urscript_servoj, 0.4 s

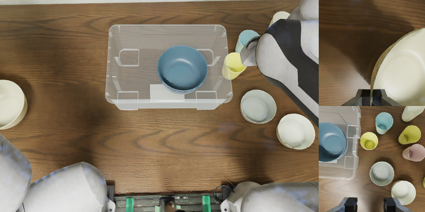R joints 1 -37 -2 -160 -1 122 41, 330 -252 315, -1 0 -100, 8 -100 0, 31. L joints 29 25 21 -132 -28 143 117, 305 624 79, 0 -20 -98, 3 -98 20, 2. Camera 30 38 891, 32 -1 -95, 0 -100 1
servoj([0.0226, -0.6442, -0.0273, -2.7859, -0.0190, 2.1330, 0.7173]) # right
rq_move(155) # right
servoj([0.5005, 0.4379, 0.3730, -2.3078, -0.4953, 2.5008, 2.0424]) # left
rq_move(247) # left

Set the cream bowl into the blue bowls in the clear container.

servoj([0.1077, -0.4130, -0.2046, -2.8069, -0.0313, 2.3526, 0.2221]) # right
servoj([0.3978, 0.1232, 0.4619, -2.4043, -0.2635, 2.3382, 1.8184]) # left
rq_move(255) # left
